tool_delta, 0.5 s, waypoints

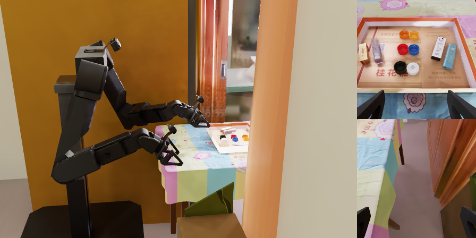R -1 689 1440, 82 56 12, 14 0 -99, 99. L 135 680 1810, 85 51 13, 14 0 -99, 70. Camera 791, 0 34 94, 100 0 0

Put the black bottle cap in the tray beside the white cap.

R500500500 L500502474499509500501
